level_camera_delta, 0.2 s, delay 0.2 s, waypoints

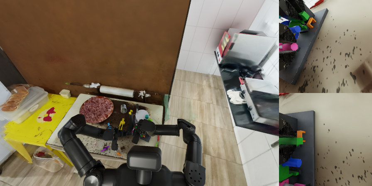R 47 1140 556, 10 97 23, -91 0 42, 14. L -63 1141 559, 62 70 37, -78 50 36, 15. Camera 1207, 1 73 68, 100 -2 0

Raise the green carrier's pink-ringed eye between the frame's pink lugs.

R500500500501500501486 L502499505499500500485
